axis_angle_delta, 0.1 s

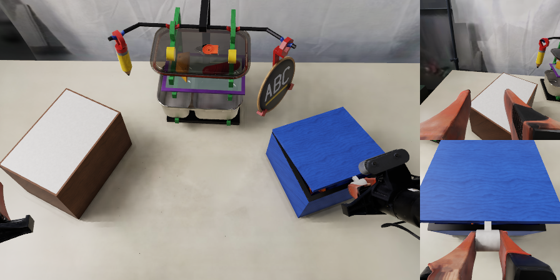R 275 -328 157, 58 21 -79, 35 -94 0, 26. L 192 330 322, 97 19 -17, 19 -98 -3, 39. Camera -20 -20 849, 50 0 -86, 1 -100 0

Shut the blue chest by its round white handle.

right position: -0.5 0.1 -2.9; rotation: 0.16 0.97 0.20 2.5; gripper: 1.6
left position: 0.0 0.0 0.0; rotation: -0.37 0.42 0.83 0.1; gripper: 4.0
